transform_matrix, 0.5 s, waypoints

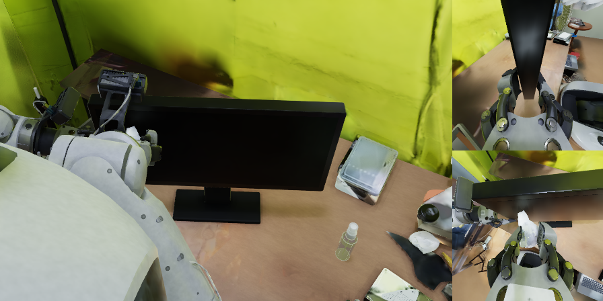R 388 86 289, 72 27 -64, 27 -96 -10, 32. L 429 175 184, 27 -94 -19, -96 -27 -1, 31. Camera -44 -228 863, 62 22 -76, 33 -94 0
right matrix: 0.644 0.268 0.716 0.388 0.102 -0.958 0.266 0.086 0.758 -0.099 -0.645 0.289; gripper: 0.032
left matrix: 0.042 -0.962 0.269 0.429 -0.186 -0.272 -0.944 0.175 0.982 -0.010 -0.190 0.184; gripper: 0.031

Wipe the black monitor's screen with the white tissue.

right matrix: 0.650 0.272 0.710 0.387 0.103 -0.957 0.272 0.123 0.753 -0.104 -0.650 0.288; gripper: 0.025
left matrix: 0.040 -0.961 0.273 0.431 -0.191 -0.275 -0.942 0.176 0.981 -0.015 -0.194 0.184; gripper: 0.025
